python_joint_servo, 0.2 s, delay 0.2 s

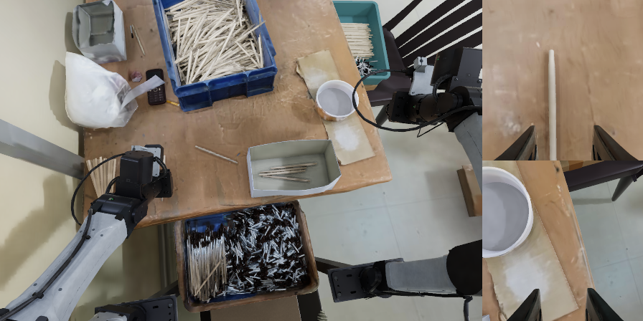R joints -15 98 86 -51 0 0, 406 -418 167, 44 -11 -89, -26 -97 -1, 32. L joints -18 91 50 -19 -4 -10, 354 209 51, 49 -8 -86, -13 -99 2, 40. Camera 150 12 760, 29 -4 -96, -15 -99 0
right.servo_j([-0.264, 1.717, 1.505, -0.887, -0.009, 0.000])
right.gripper.move(0.032)
left.servo_j([-0.312, 1.587, 0.866, -0.329, -0.074, -0.173])
left.gripper.move(0.040)

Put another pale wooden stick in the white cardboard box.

left.servo_j([-0.302, 1.623, 0.798, -0.244, -0.093, -0.176])
